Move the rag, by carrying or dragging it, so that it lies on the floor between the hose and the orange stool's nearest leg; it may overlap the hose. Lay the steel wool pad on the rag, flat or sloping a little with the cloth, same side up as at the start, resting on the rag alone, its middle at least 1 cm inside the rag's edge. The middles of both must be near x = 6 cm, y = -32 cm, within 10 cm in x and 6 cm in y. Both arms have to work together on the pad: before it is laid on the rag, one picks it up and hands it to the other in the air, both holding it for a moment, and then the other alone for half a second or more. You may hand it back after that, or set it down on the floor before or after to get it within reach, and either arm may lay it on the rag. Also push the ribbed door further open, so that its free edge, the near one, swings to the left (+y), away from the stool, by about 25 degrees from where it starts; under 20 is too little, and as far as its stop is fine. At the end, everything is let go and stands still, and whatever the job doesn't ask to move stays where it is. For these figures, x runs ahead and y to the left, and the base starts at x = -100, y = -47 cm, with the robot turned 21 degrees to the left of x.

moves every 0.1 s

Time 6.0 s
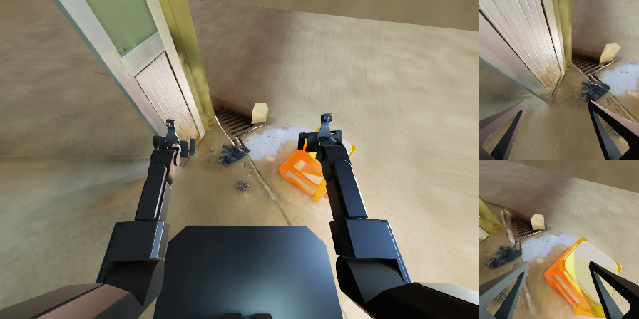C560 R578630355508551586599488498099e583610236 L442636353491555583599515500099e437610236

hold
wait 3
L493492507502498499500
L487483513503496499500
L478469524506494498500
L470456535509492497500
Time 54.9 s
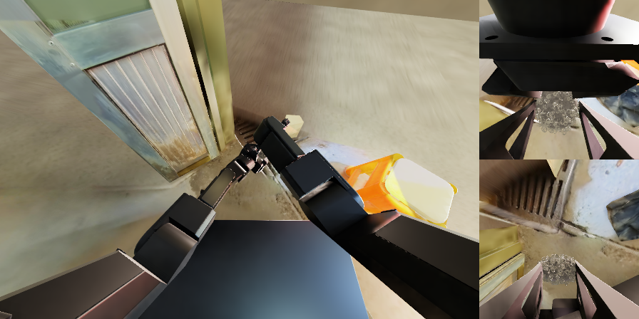C560 R532649351501597523569516430050e564597279 L530649348565527571569516430066e454608257

L499501500500500500519
L497501501
L498501501
L498501501
L498501501
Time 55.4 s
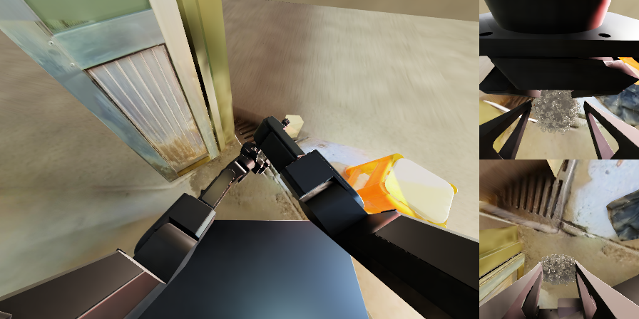C560 R532649351501597523569516430050e565597279 L530650348566527570569516429084e454608257

R510496507 L498500501
R520491514
R534497510500496498500
R542506501499493497500
R542515489497493497500
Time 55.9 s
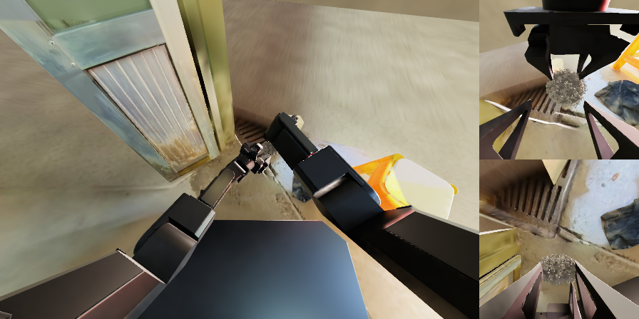C560 R543649353499598521574515434049e573595280 L529650348566527570569517429084e453608257

R524512489498496498500
R520514486498495498500
R520515485498491499500
R533519481497491498500
R530516484497496497500 Le495498505
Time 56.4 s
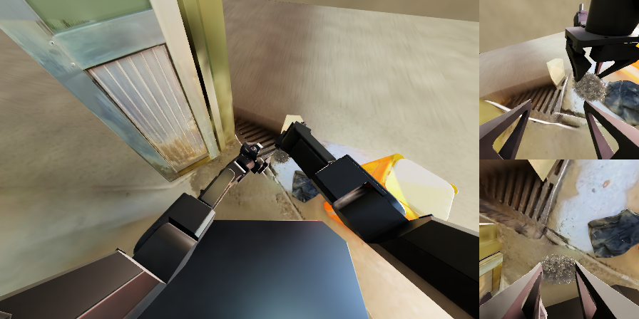C560 R555656347499599517581511442049e585595275 L529650348565527571569516430084e453608257

R525514485497495498500 Le495498505
R520515485497491500500
R532519481496492498500
R529516483497496497500 L502500499
R526516484497495497500 L502500499
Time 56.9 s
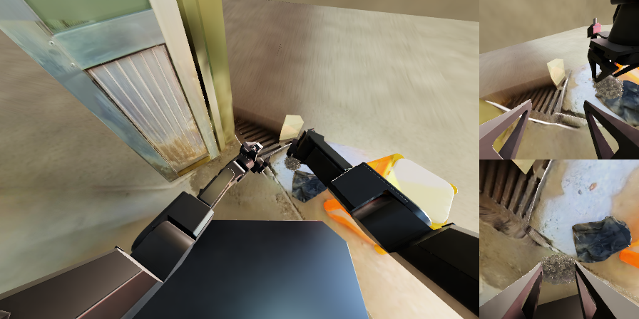C560 R566661342498599513587508452049e594595270 L529649348566527571569517430084e452608258

R524518483496492499500 L502500499
R534522479495492498500
R533519482496497496500
R532520480496497496500
R527520480495493498500
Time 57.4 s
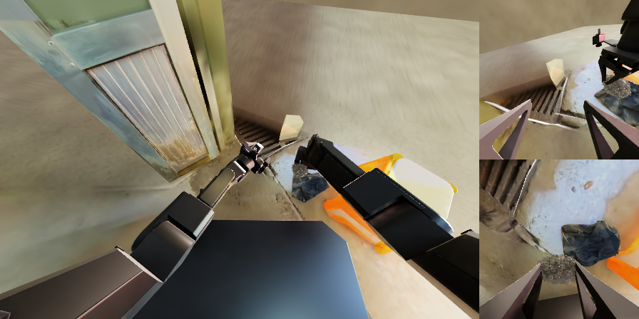C560 R575667337497600509593507464049e601593266 L530649348566527570569517429084e452608258

R536523476494492497500
R534519481496496496500 Le496498504
R531521481496497497500 Le496498505
R526524481495494499500 L498501501
R533526478494494497500 L496500503
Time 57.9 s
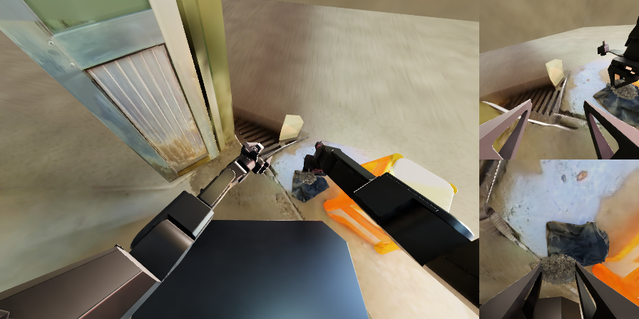C560 R586675331497600504597504476049e606591264 L530649347566526570569516429084e452607259

R531529481495497496500 L497501502
R522528486497500497500 L499501500
R511526490497500498500
R502520493
R496515498
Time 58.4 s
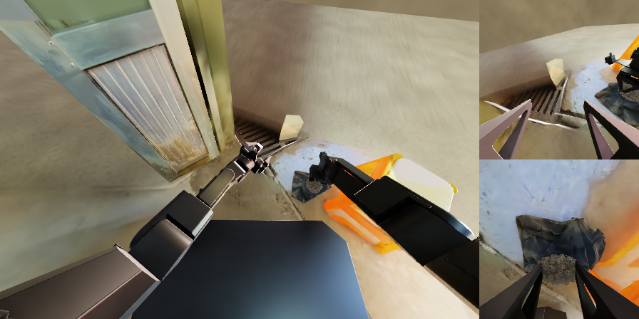C560 R594686325500600500597500478049e605591264 L529650348566527570569516429084e451607259

R496511503
R498509503
R498509502
R497509501
R496506501
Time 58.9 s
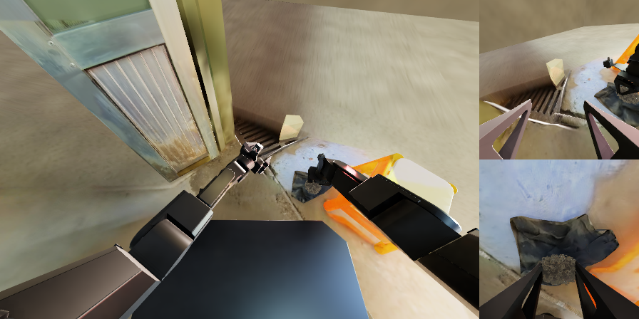C560 R594690325501600500597500477049e603592267 L530650348566527570569517429084e451607260

R496506502
R496507502 Le496498504
R496505501 Le496498504
R496503501
R495502500
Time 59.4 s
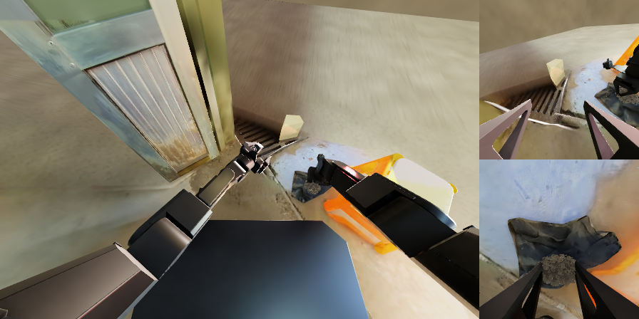C560 R595692326500600500597500477049e601592268 L529649348566527571569516430084e450607261

R496502500
R495502500
R495502500
R496502500
R496501500
R497501500
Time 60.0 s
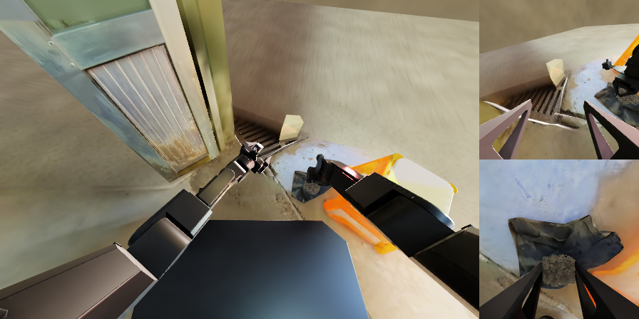C560 R594692326501600500597499478049e601592269 L530649348566527570569517429084e450607261

R498501500
R499500500
hold
hold
hold
R499500501500500500537
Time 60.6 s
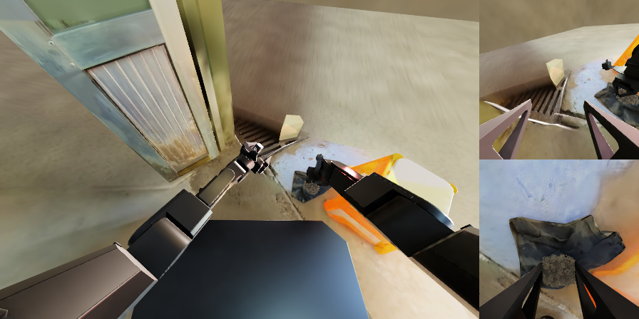C560 R593692326500600500597500478049e600592269 L530649348566527570569517429084e450607261

R500500501500500500537
R500500501500500500525
R502499501500500500506
R503499501
R503500501
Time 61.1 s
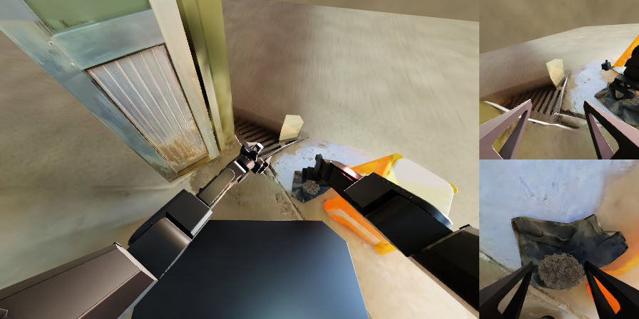C560 R593692326500600500598500478084e601592268 L530649348566527570569517429084e450607261

R503500501
R503489500
R502479500
R499463502503499501500
R499457494
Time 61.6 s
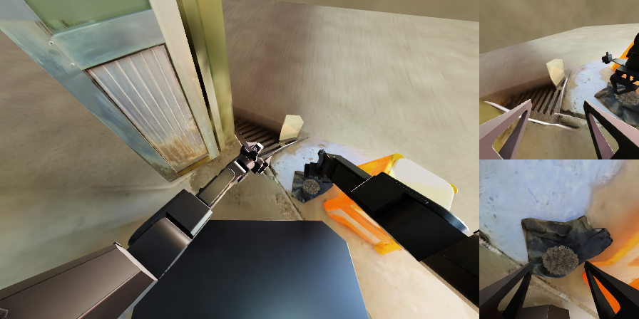C560 R593683326501600498597499476084e605591266 L530649348566527570569517429084e450607261

R492454492502498501500
R487451496503497501500
R485459498504497501500
R489468496503497501500
R496485494
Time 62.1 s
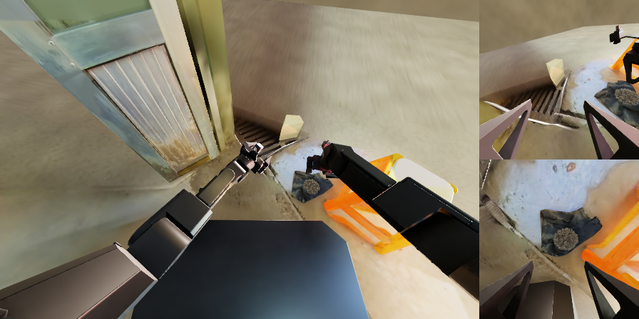C560 R587664325499600500597501478084e614588259 L530649348566527570569517429084e450607261

R502495495
R505501494
R505501494
R505501494
R505501494
R504501496
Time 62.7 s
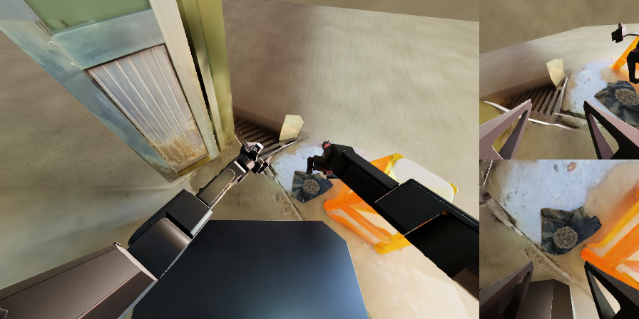C560 R588664324499600500598501478084e615588258 L530649348566527570569517429084e450607261

R502500499
hold
hold
hold
hold
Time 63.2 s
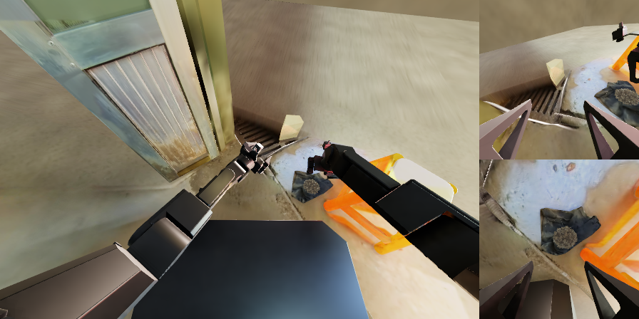C560 R588664324499600500598501478084e615588257 L530649348566527570569517429084e450607261

hold
hold
hold
hold
hold
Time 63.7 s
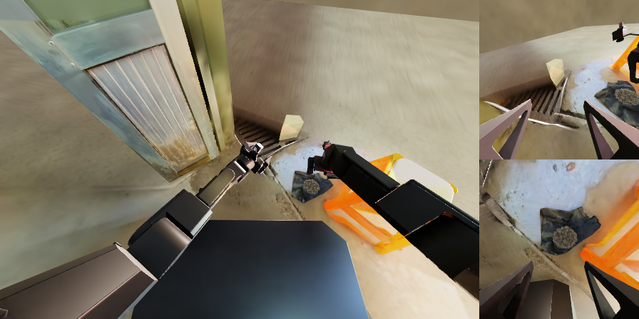C560 R588664323499600500598501478084e615588257 L530649348566527570569517429084e450607261

hold
hold
hold
hold
hold
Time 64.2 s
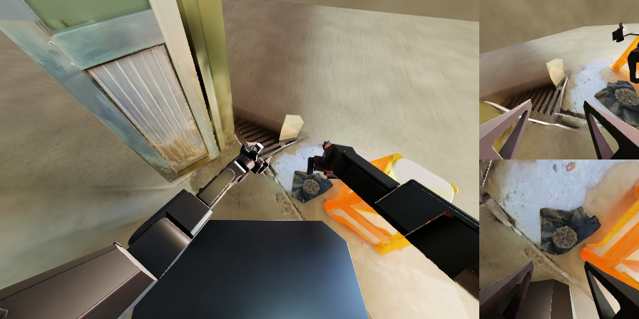C560 R588664323499600500598501478084e615588257 L530649348566527570569517429084e450607261

done
